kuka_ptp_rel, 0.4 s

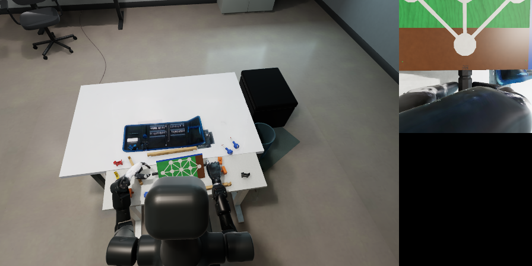R joints -11 -3 7 2 -80 2 1, 494 -130 52, 63 45 -64, 67 10 74, 15, tips -33 90 167, -36 131 177, -33 94 115, -52 94 112, -70 99 108. L joints -19 17 15 -17 44 21 -66, 434 210 94, 12 -75 -65, 99 16 0, 34, tips 3 89 164, 5 145 178, 14 99 111, 32 102 111, 50 107 111. Camera -87 -48 1237, 57 -3 -82, -3 -100 2

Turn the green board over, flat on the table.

R: PTP_REL {A1 0.42, A2 -0.10, A3 0.10, A4 0.19, A5 -0.17, A6 -0.51, A7 -2.20}
R: GRIP(0.0)
L: PTP_REL {A1 0.42, A2 -1.28, A3 -0.73, A4 0.66, A5 0.58, A6 -1.05, A7 1.80}
L: GRIP(39.4)
